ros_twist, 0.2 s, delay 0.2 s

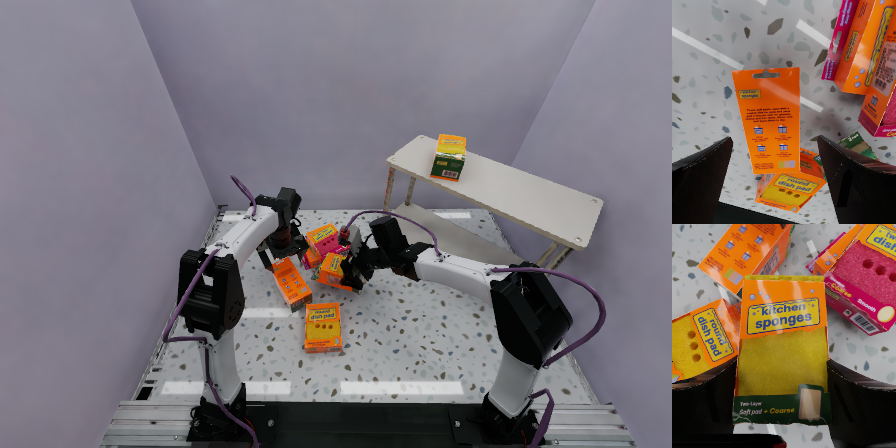R 350 33 123, 27 79 -56, 94 -35 -4, 67. L 387 217 118, 23 16 -96, 51 -86 -2, 87. Camera -120 45 809, 70 2 -72, 1 -100 -2

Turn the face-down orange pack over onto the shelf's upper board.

right_twist: {linear: {x: -0.021, y: -0.066, z: 0.118}, angular: {x: -0.10, y: 0.00, z: -0.40}}
right_gripper: {position: 0.063}
left_twist: {linear: {x: 0.000, y: 0.000, z: 0.000}, angular: {x: 0.00, y: 0.00, z: 0.00}}
left_gripper: {position: 0.087}
